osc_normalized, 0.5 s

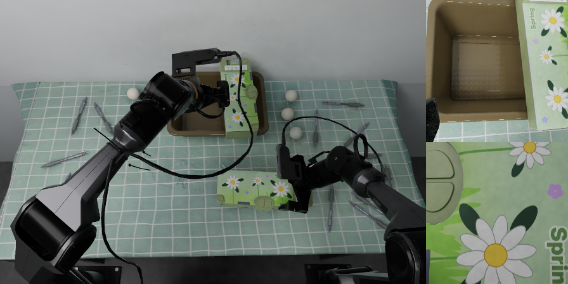R 230 -191 80, -2 39 -92, 100 -8 -5, 91. L 401 30 281, 58 -17 -80, -2 -98 19, 100. Camera 4 12 871, 42 -2 -91, -2 -100 1

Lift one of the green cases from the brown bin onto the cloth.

[-0.006, -0.016, -0.125, 0.000, -0.003, 0.022, -0.41, 0.081, -0.327, -0.233, 0.027, 0.071, 0.037, -1.00]
